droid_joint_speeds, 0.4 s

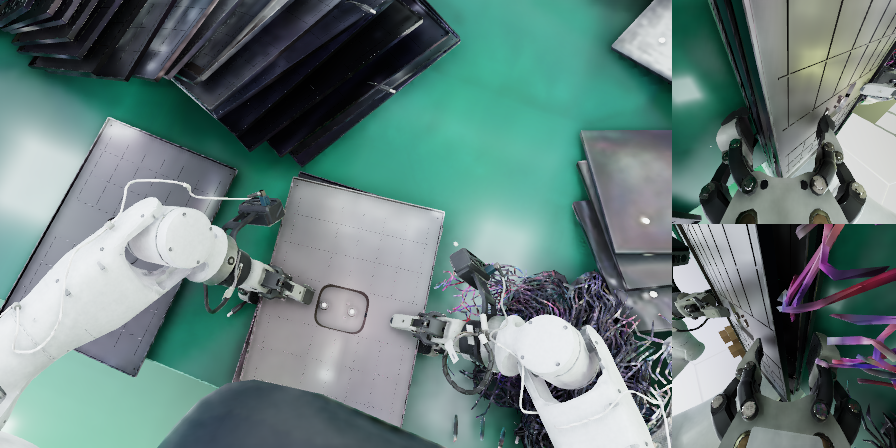R joints -57 -46 36 -92 12 13 55, 325 -62 38, -5 75 -66, 4 -66 -75, 64. L joints 81 -53 -65 -103 12 22 -66, 307 135 38, 5 -59 -80, 8 -80 59, 87. Camera 190 5 1029, 24 9 -97, 36 -93 0

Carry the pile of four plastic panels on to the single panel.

[-0.04, 0.14, 0.06, -0.30, 0.07, 0.16, 0.00, 0.54, 0.12, 0.11, -0.09, -0.29, -0.06, 0.15, -0.02, 0.36]
